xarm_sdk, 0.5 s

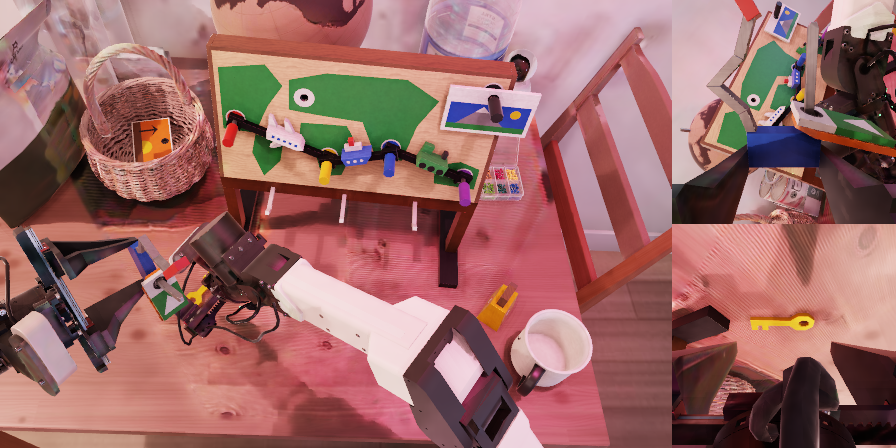R 368 167 54, 31 47 -82, -83 55 0, 82. L 275 196 312, 64 -76 -12, -47 -26 -85, 48. Camera 0 4 849, 52 -3 -85, -1 -100 3
right.set_servo_cartesian([368.4, 166.7, 53.6, 179.9, 34.5, -123.6])
right.set_gripper_position(798)
left.set_servo_cartesian([274.9, 195.6, 312.2, -98.4, -31.2, -135.3])
left.set_gripper_position(463)

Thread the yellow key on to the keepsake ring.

right.set_servo_cartesian([372.5, 170.8, 40.7, 179.4, 33.3, -124.5])
right.set_gripper_position(814)
left.set_servo_cartesian([275.1, 195.7, 312.2, -98.4, -31.2, -135.3])
left.set_gripper_position(52)
